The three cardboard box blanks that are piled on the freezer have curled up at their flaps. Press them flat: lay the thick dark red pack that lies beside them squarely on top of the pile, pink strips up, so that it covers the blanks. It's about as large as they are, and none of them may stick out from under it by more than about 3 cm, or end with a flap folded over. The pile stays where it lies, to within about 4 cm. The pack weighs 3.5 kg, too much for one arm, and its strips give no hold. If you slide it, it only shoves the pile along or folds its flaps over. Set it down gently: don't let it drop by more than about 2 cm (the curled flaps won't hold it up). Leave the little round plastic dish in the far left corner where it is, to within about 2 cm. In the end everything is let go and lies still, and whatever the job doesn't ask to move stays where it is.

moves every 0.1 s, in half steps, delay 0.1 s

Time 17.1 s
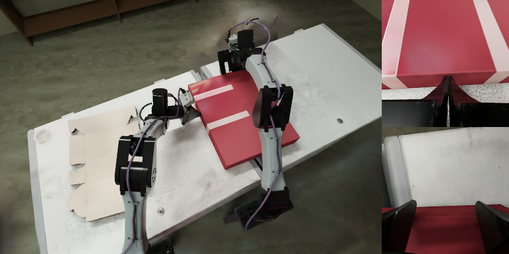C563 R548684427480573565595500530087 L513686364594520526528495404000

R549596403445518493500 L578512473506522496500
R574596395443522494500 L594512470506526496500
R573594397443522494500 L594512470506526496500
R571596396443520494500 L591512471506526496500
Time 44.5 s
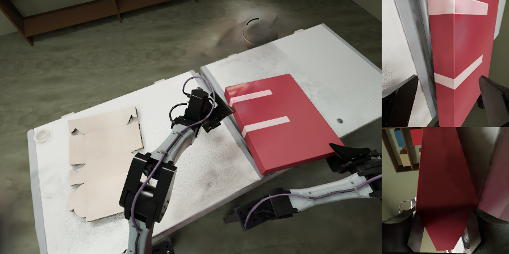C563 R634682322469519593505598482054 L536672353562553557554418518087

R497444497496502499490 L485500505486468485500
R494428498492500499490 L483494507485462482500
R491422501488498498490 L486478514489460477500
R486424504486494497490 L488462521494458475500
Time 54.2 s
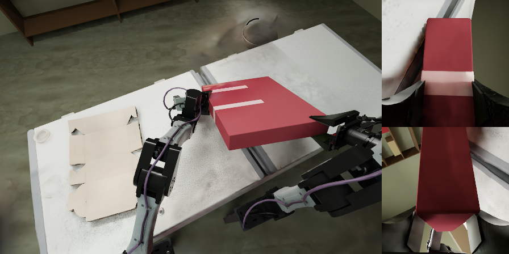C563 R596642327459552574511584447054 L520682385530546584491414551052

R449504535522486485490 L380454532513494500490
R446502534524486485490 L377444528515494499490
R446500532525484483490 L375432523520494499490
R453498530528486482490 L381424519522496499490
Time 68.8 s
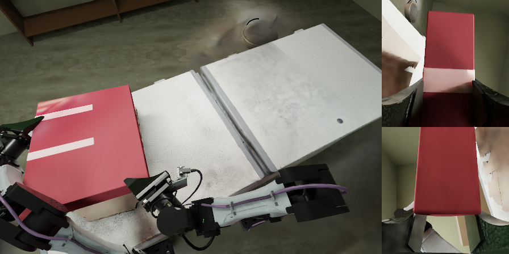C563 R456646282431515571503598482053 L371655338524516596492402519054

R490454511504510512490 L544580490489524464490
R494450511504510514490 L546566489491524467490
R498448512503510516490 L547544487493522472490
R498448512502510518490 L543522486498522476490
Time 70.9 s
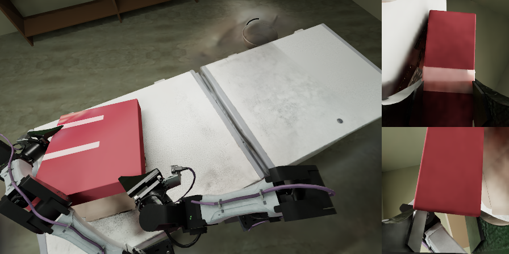C563 R450652284434527571513596476053 L372682342533531589482409538054

R509436539496520528490 L500548470496504494490
R507434541496520528490 L500560470493502495490
R507434539496520528490 L500564470492502497490
R507434539496520528490 L498572470491500497490
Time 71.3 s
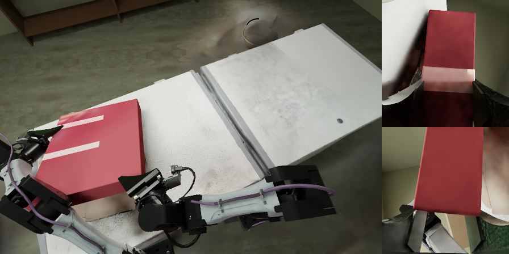C563 R450652284435527570513596475053 L372682342533532589484409538054

R507432541496520530490 L496578469490500499490
R507432541496520530490 L496584469488500498490
R507430541496520530490 L496590469487498500490
R507430539496520530490 L494596468485498499490
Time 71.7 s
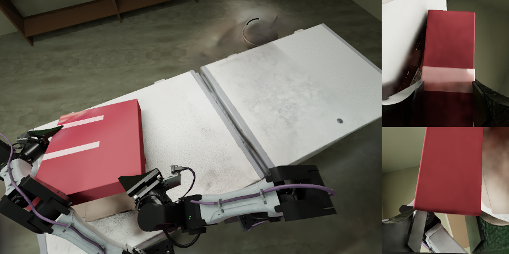C563 R450652284435528570514596474053 L372682342533532589485409538053

R508430537498518529490 L495602466483496500490
R508430537498518529490 L495604466483496500490
R506430536497518531490 L495604466483496500490
R506430536499518532490 L495604466484496498490
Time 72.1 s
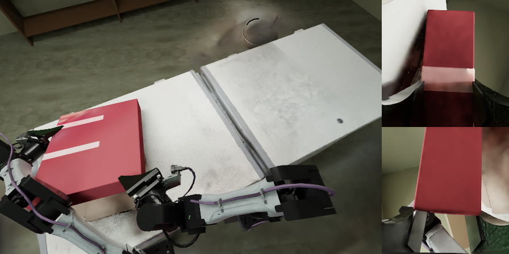C563 R450652284435529570514595473053 L372682342533532589486408538053

R508430537499518532490 L495604466484496498490
R507430534500518530490 L495604466484496498490
R507430534500518530490 L495604466484496498490
R507430534500518530490 L500602470484498498490
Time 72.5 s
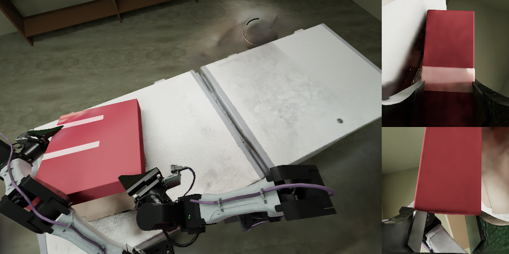C563 R450652284435529570514595473053 L372682342532532589487408537052

R506432532500516530490 L500600470484498498490
R508432532500516530490 L500598470482496498490
R506432532499516532490 L499596472482496498490
R506430532499516532490 L499596472482496498490
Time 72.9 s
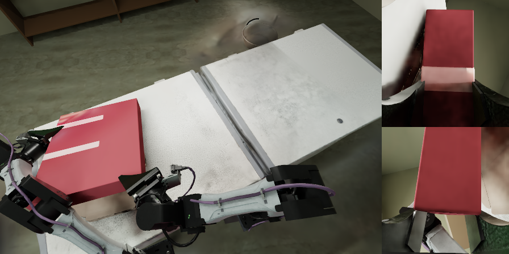C563 R450653285436530571514595473053 L372682342533531589488408536052

R506430532499516532490 L499596472480496495490
R506430532499516532490 L499592474480496497490
R506430530499516532490 L499592474480494497490
R506428530499516532490 L499592474480494497490
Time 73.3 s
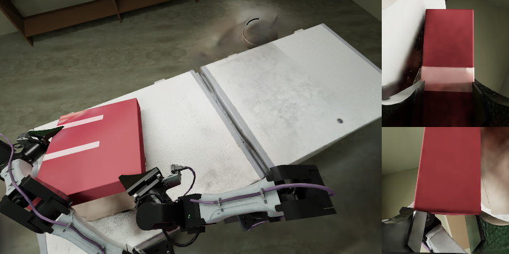C563 R450653285436530571515595473053 L372682342534530589488407535052

R506428530499516532490 L499592474479494499490
R506428532499516532490 L499592474479494499490
R503450516498510525490 L498566489486494504514
R500470500497502516490 L495540502491496507509
R499472497497500514490 L494536504493496508508
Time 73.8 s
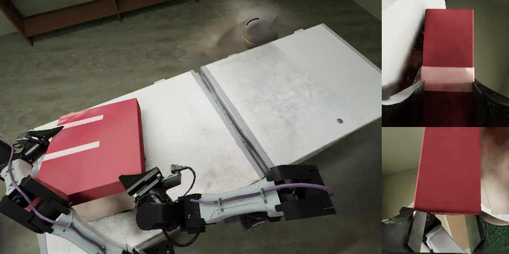C563 R450653285436530571515595473053 L372682342534529589488407535057

R499480491496498511490 L484538497490494509507
R497490484495494507490 L474540491490494509507
R497488484497494508490 L456538467488490509505
R496484486497494509490 L444540444487488508500
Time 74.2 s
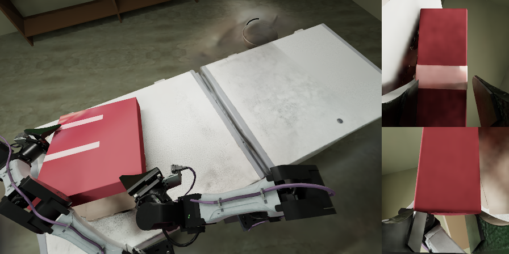C563 R451654285436532570517595472053 L371681341534528590488407534068

R496478488498496512490 L450540444487488508500
R500496481499496515490 L452520445487482508519
R505512474501498515490 L462506451485478507519
R506518472500498517490 L474502465485480507512
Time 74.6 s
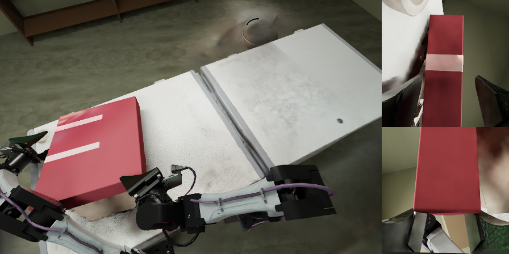C563 R451654285436532570517594472053 L362680332529528592485407533081

R511540468504498518490 L477468470487478508500
R517560466505500521490 L474444472490478511500
R518570462508500520490 L476428472491478514500
R520576461510498519490 L478410473493478519500
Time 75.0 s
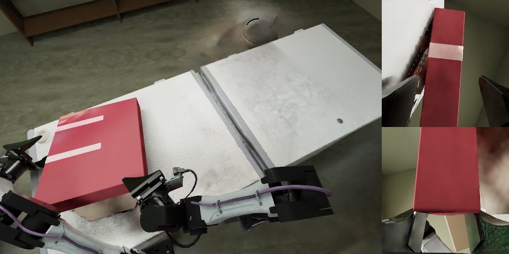C563 R452658283436529571513595473053 L360678326526528593477409534087

R524580462512496515490 L484402473493480521500
R527578465510494514490 L489412477493482519500
R528570470510494514490 L494416475492482516500
R526562473508494513490 L501428473492484512500
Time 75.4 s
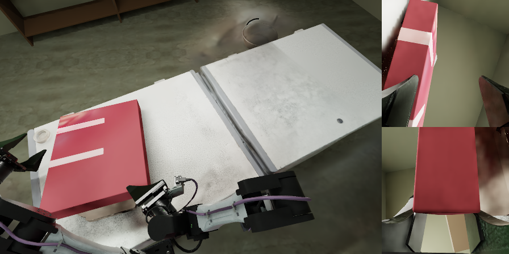C563 R453668280435522573509597479052 L359663322520526594477407530087

R528556476506496513490 L503436473490484509500
R527546478504494512490 L503450480490486509500
R526542480502494513490 L505470487488488509500
R526544480501494515490 L505488493489490507500
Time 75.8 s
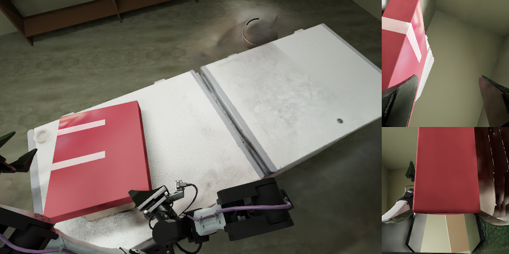C563 R453673278435517574507598484052 L359653319517525595478407528087

R526536482499494515490 L504500495487490506500
R527526484497492514490 L503500497487490506500
R528516487495492513490 L503498497488490509500
R527514489495492513490 L501498496488490509500
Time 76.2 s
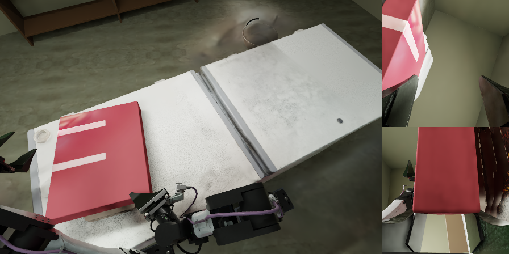C563 R452677277435514575506599487053 L360652318517525595477407528087

R529522491497492503514 L499498497490490509500
R530528494499492496505 L491502501490490511500
R530528494498492495500 L490510503491492507500
R532534494500492489493 L490516503492494506500
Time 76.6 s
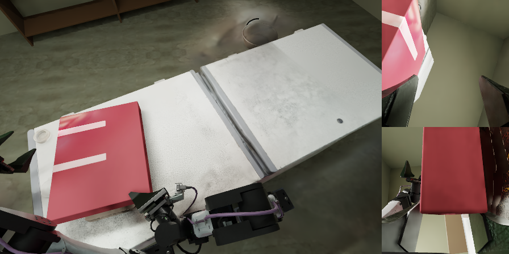C563 R452677277435514575506599487063 L361650317514527595478407530087

R531540496502492484495 L495514502494498504500
R533542497503492480500 L497510503
R528538499497494480504 L499506504
R523536502490494480500
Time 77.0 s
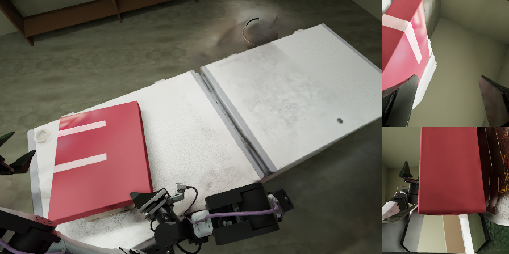C563 R453678278435515575508599488061 L360652317512530595478408532087

R519532500488494479507
R517526495490492481500
R515522493493492485500
R518522492496492486500
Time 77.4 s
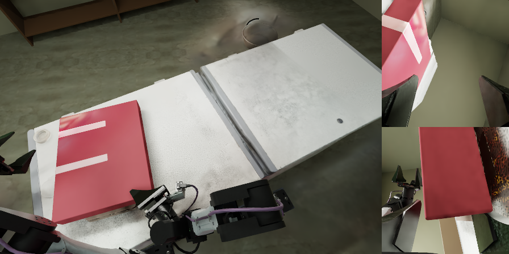C563 R453680279437522575513598482073 L360651317511531595480408532087

R520518492498492489500 L500506500
R520516492500492489500 L500508500
R520514492501494490500 L500508500
R519514494501494492500 L500508500
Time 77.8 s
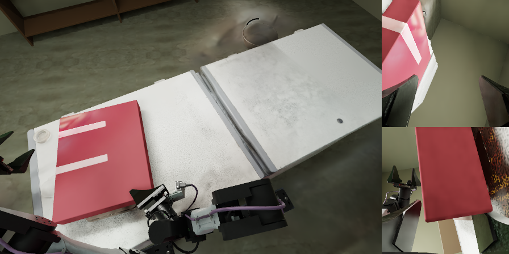C563 R453681279437525573515597480073 L359651317511530595480407532087

R521516495501496492500 L500508500
R521520495503496491500 L500508500
R520522497503498491500 L500508500
R516520497503500492500 L502506501
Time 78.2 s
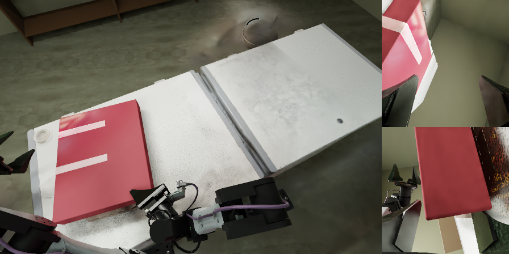C563 R454680279436526572516597480073 L359651317511531595480407532087

R509512499
hold
R497492501500502506500
R497490501500502506500
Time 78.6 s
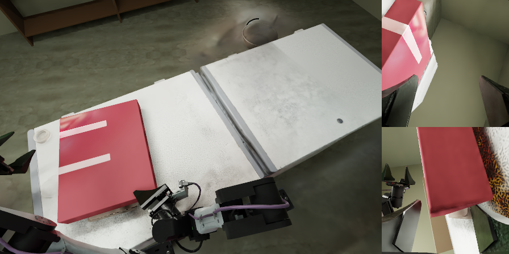C563 R456684279437529572522596481073 L359652317511531594480408532087

R497490501500502506500
R495494502497504508500
R494498506497504509500
R494502506495504509500
R495504507494504511500
R497506501494504511500
R501508496495504509500
R524514479502504501500
R548520466508504490500
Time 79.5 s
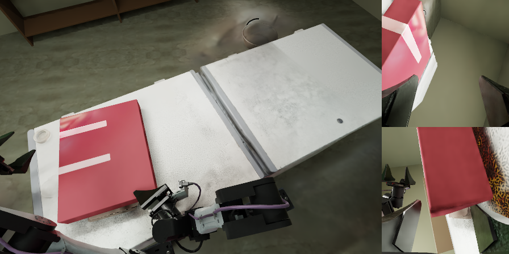C563 R456684278436529572521596481073 L359652317512530595480408532087

R547518474510506491500
R573552462521494454500
R567626473524488426500
R559658478526484416500
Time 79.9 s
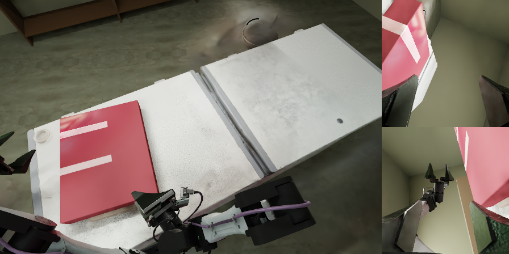C563 R458661273437511576490597477070 L359652317512530595480408532087

R547684493525486411500
R541698498524484409500
R538696494523482411500
R537692492523480413500
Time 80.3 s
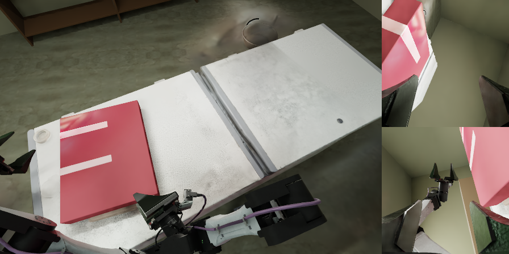C563 R460658273438511578490597479070 L359652317512530595480408532087

R533684491521480416500
R527664490519482424500
R546608466525480424500
R549534452519476441517
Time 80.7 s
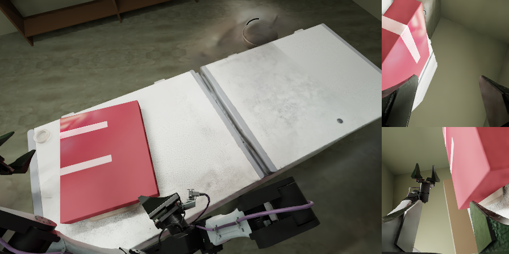C563 R463670272438517576507598483070 L359652317512530595479408532087

R549468445511472457517
R536428464501476479510
R524430479497480484500
R517482487502484475500
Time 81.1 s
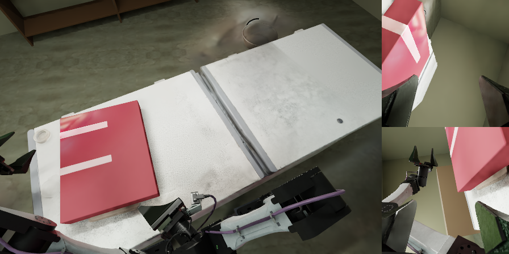C563 R467659264429520568511598483086 L359652317512530595479408532087

R510516491506488470500
R507532492511492470500
R506530494510494472500
R506526496509494476500
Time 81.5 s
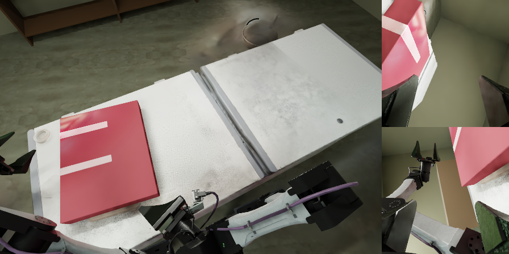C563 R468656263427522565513598482086 L359652317512530595479408532087

R504524495508494477500
R505522498507496479500
R508524501509498480500
R509524503509498482500
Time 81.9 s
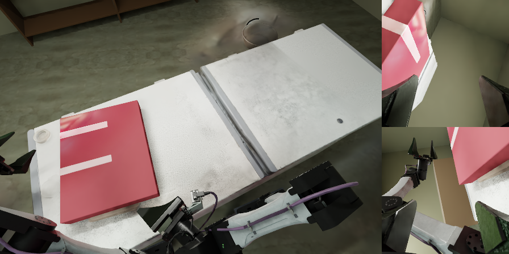C563 R467656262426524563516597483086 L359652317512530595479408532087

R511524506508500484500
R509518505507500487500
R507510505505500493500
R503504503
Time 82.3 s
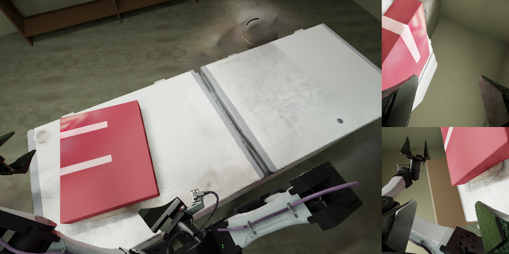C563 R468659262428526564523596486086 L359652317512530595479408532087

hold
hold
hold
hold
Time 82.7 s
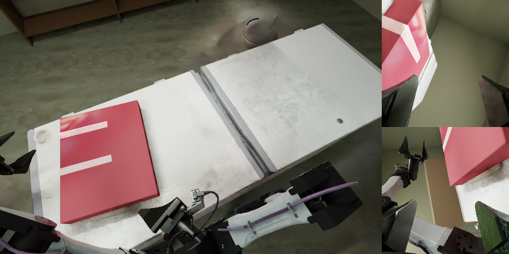C563 R468659262428527564524596487086 L359652317512530595479408532087

hold
hold
hold
hold
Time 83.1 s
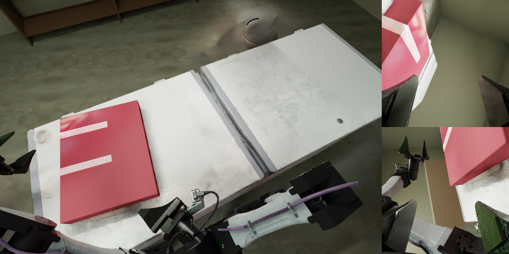C563 R468659262428527564524596487086 L359652317512530595479408532087

hold
hold
hold
hold
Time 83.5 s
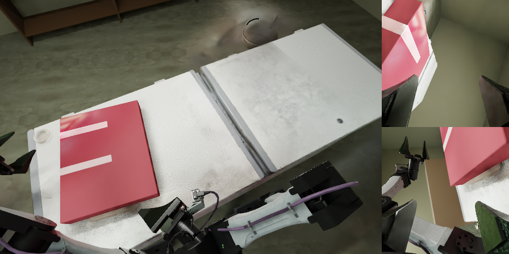C563 R468659262428527564524596487086 L359652317512530595479408532087

done
